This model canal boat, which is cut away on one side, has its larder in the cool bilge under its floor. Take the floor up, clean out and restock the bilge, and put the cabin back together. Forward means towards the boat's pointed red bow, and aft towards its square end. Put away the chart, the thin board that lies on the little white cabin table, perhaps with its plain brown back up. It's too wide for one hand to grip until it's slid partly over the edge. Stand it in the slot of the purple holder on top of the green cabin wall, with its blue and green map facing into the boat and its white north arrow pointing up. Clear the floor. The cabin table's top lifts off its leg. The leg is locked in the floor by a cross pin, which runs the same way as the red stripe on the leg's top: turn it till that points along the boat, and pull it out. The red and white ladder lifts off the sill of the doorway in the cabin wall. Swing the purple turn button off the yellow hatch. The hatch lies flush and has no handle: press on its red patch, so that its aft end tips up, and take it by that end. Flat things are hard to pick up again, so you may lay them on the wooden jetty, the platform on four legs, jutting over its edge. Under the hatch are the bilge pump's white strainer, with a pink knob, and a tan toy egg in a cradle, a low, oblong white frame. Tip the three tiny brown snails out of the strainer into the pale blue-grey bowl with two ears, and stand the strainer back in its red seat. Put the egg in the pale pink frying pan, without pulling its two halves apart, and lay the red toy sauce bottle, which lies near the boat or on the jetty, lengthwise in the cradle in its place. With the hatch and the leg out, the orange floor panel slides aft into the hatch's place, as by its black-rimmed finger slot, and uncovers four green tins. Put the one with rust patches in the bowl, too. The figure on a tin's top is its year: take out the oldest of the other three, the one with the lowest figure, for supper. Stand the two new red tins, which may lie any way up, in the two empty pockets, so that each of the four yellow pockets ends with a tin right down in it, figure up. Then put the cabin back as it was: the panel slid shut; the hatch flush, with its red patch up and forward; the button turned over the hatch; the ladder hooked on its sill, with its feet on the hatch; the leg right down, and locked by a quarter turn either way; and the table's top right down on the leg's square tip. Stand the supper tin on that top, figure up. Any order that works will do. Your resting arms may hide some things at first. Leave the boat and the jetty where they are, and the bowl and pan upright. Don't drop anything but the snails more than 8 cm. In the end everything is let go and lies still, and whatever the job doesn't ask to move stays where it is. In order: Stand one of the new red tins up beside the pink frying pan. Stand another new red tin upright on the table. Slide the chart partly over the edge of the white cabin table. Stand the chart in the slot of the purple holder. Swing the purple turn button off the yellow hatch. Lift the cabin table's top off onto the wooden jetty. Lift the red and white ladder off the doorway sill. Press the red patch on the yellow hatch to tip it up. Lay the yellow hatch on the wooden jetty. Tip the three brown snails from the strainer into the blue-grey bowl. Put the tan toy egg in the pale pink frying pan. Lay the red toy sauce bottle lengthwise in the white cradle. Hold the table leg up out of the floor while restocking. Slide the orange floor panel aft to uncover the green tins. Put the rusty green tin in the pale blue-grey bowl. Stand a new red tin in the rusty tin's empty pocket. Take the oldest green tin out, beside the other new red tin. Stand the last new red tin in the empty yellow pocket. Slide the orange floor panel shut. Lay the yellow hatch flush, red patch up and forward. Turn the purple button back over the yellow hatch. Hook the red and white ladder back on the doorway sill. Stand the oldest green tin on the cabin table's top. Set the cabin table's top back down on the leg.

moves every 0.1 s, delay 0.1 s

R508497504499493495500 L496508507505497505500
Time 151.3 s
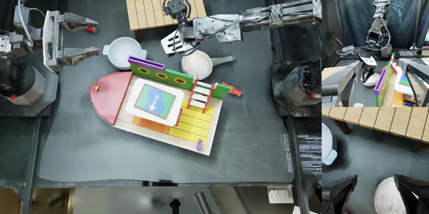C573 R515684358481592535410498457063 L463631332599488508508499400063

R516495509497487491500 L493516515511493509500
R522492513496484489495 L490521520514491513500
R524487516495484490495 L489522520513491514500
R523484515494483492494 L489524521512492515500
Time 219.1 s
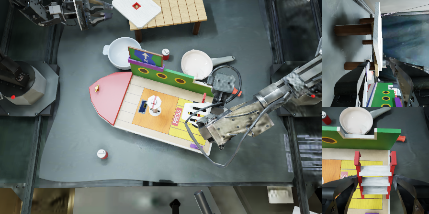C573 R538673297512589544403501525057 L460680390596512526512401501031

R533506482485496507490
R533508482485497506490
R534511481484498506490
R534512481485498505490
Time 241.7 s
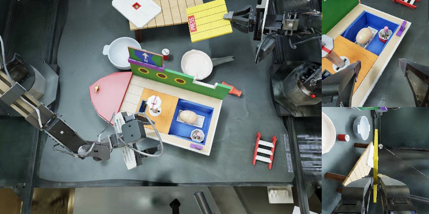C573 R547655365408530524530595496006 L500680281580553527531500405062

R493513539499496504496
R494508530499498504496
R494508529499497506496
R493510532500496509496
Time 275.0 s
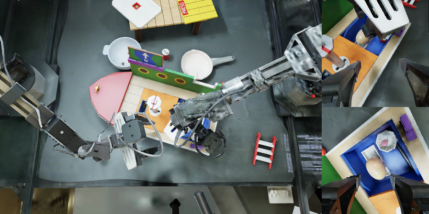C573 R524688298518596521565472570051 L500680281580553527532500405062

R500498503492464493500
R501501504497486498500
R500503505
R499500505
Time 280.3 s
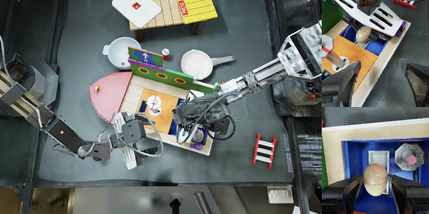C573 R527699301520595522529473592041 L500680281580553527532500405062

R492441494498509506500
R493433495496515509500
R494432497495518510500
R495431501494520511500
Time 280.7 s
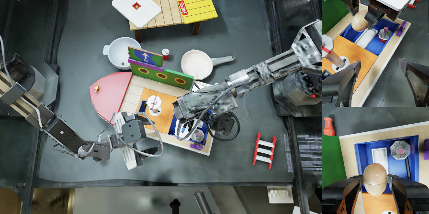C573 R526682299518597518541476588041 L500680281580553527532500405062

R495432504494521511500
R497438511494522510500
R498445516494522509500
R501458526496522507500
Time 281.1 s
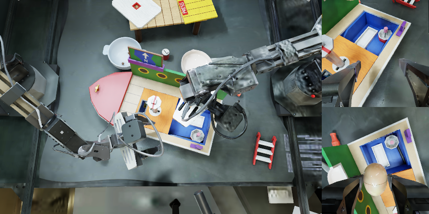C573 R526663301512599509564485575041 L500680281580553527532500405062

R503467532497523506500
R504477538497523505500
R507484541497523505500
R505490530498515503500
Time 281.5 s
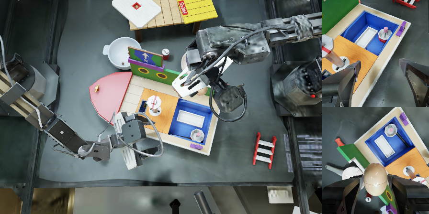C573 R527655312509600502583491555041 L500680281580553527532500405062

R505491530499515503500
R506492532499518503500
R505492525499514503500
R505492529499516504500
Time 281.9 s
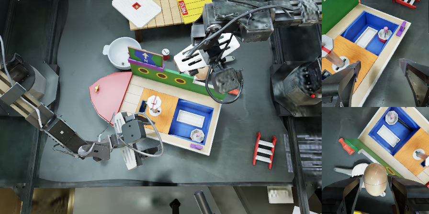C573 R529653323507600500593493537041 L500680281580553527532500405062

R506493531499518504500
R507494538499522505500
R507495540499524505500
R506501533499524504500
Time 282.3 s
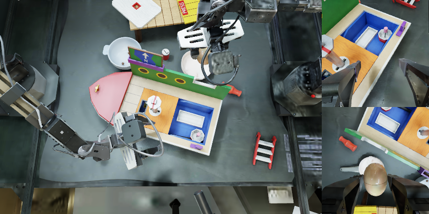C573 R531653334504600498599497515041 L500680281580553527532500405062

R505507527499523504500
R503514521499523503500
R502518518499523503500
R501524514499523502500
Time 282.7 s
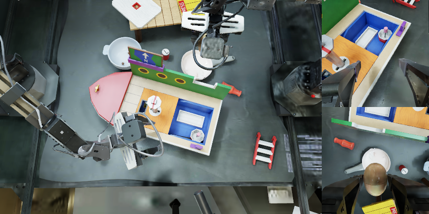C573 R533657343501600496599499486041 L500680281580553527532500405062

R500528511500523502500
R499531509500523502500
R499533508500523501500
R499535508499523501500
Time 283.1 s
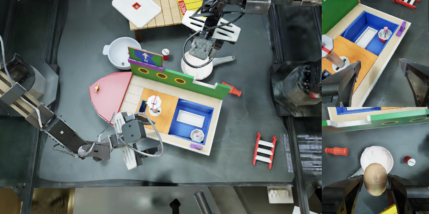C573 R534667346498600496591501458041 L500680281580553527532500405062

R500536508499523501500
R499536508499523501500
R499535508499523500500
R499532506499523501500
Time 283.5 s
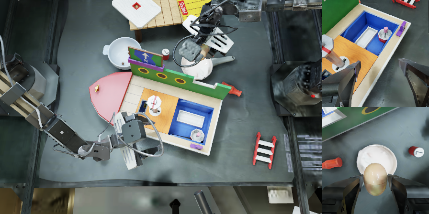C573 R534679348496600497576501434041 L500680281580553527532500405062

R499531505499523501500
R498529504500523501500
R498527502499522501500
R498518503500515501500
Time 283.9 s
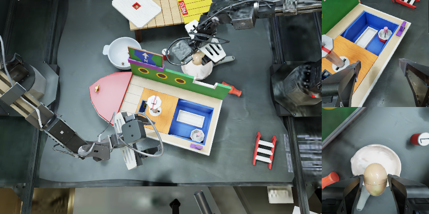C573 R534690349495600497554500416041 L500680281580553527532500405062

R498515502500513501500
R498515503500513501500
R499515502500512501500
R499512502500509501500
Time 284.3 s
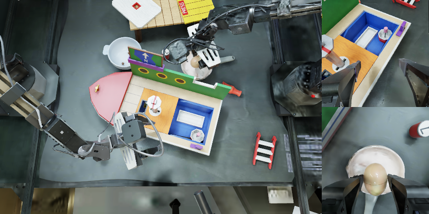C573 R534695349493600497538500408041 L500680281580553527532500405062

R499510502500505500500
R498509502
R498509502
R498509502
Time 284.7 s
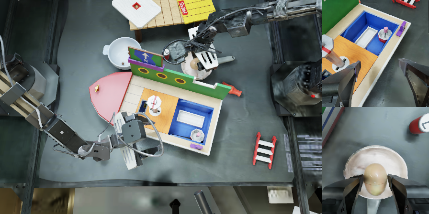C573 R534699349493600498533500406041 L500680281580553527532500405062

R498508502
R499505502
R499503502
R499501502
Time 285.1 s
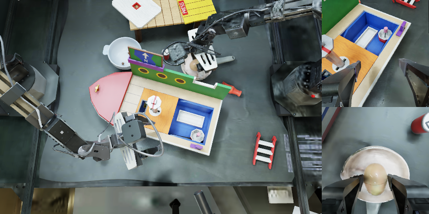C573 R534701349493600498533500406041 L500680281580553527532500405062

R498501502
R498501502
R498501502
R498500502
R498499502
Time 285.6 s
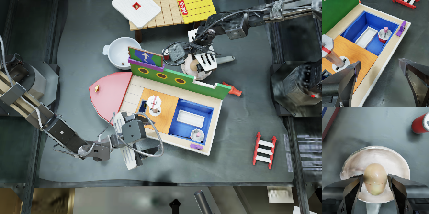C573 R534701349494600498533500406041 L500680281580553527532500405062

R498499502
R499500502
R499499501
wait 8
R500500501
R500501501
R499501500500500501514
R500501500500500500512
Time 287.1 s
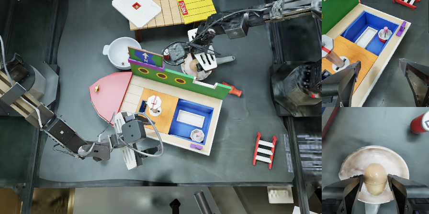C573 R534701350493600498533500405042 L500680281580553527532500405062

R501501500500500500508
hold
hold
hold
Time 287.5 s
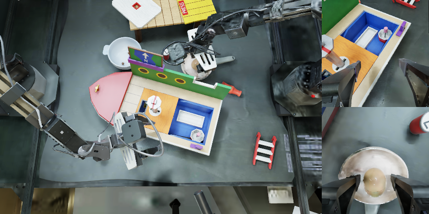C573 R533701350493600498532501405052 L500680281580553527532500405062

R501482499
R501463499
R507455494497506504496
R513458490495512508500
R520470486493516509492
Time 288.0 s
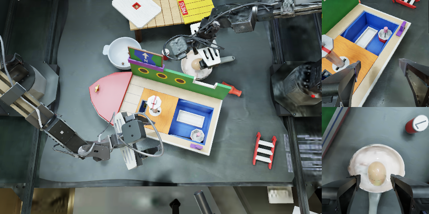C573 R535691349491600496529499404050 L500680281580553527532500405062

R525481483492518509494
R525489482492518509494
R525493482492518509500
R526499481491518507500
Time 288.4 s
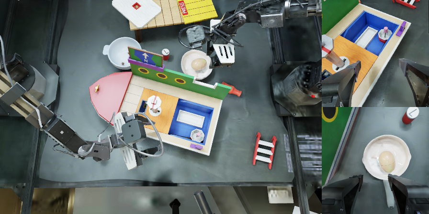C573 R543684344478597491509492401042 L500680281580553527532500405062

R526504482491519506500
R527511481490519503500
R527516481490519502500
R525519483490518500500
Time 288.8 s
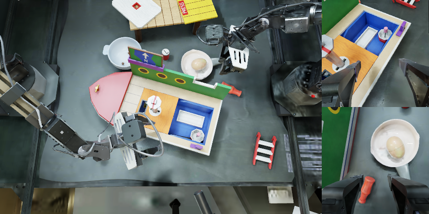C573 R551685338469594486488482402041 L500680281580553527532500405062

R522520485491515498500
R518518488492513497500
R512512492495508498500
R511511493496506498500
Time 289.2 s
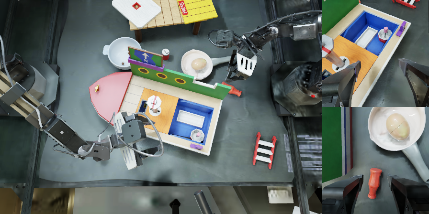C573 R558690334467593483471473408041 L500680281580553527532500405062

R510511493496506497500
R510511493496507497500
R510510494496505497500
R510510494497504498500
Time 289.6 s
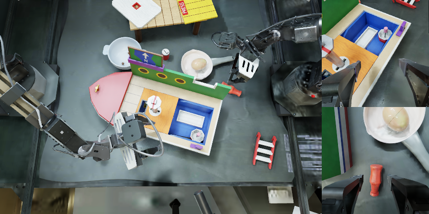C573 R560693332467593482464470412041 L500680281580553527532500405062

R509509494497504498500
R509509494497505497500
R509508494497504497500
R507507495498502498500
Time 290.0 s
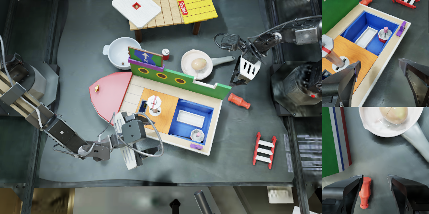C573 R562695331467592481460468414041 L500680281580553527532500405062

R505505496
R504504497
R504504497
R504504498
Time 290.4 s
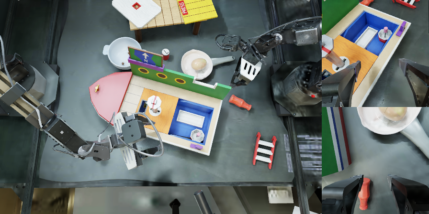C573 R563695330467592480458467415041 L500680281580553527532500405062

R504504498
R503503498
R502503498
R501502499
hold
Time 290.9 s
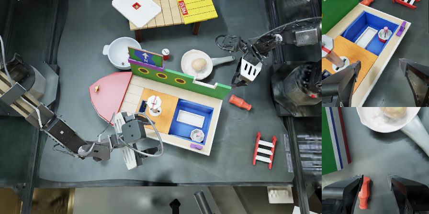C573 R563696330468592480458467416041 L500680281580553527532500405062

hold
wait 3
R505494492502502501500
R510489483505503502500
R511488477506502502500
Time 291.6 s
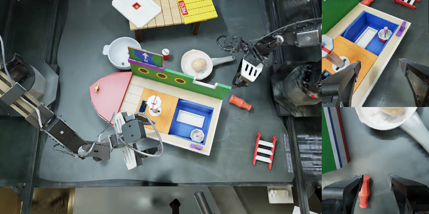C573 R565695329468593482455468417041 L500680281580553527532500405062

R510493478505500501500
R508496484504500501500
R507500488503499500500
R505502490503499499500
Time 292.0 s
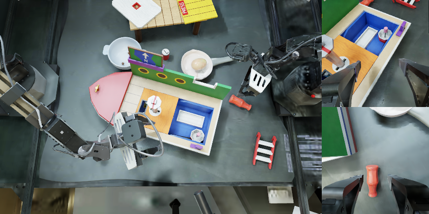C573 R568693321467593486453471416041 L500680281580553527532500405062

R504504492502500498500
R503504493502499498500
R503504494502499498500
R503504494502500497500
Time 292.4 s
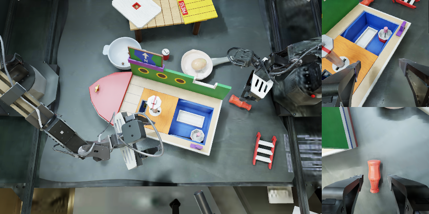C573 R570694319469594488452474416041 L500680281580553527532500405062

R503504493502500497500
R501503495
R499501497
R498500500
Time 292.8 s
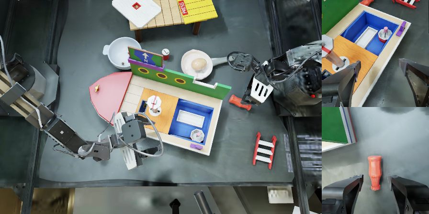C573 R572696317472596489451477416041 L500680281580553527532500405062

R498499500
R498499500
R498499500
R498499499
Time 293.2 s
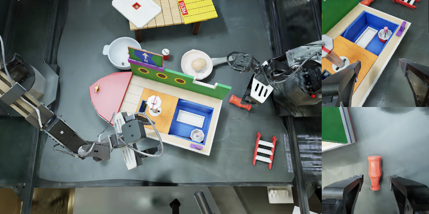C573 R571696317473596490451477416041 L500680281580553527532500405062

hold
hold
R498499500
R498499500
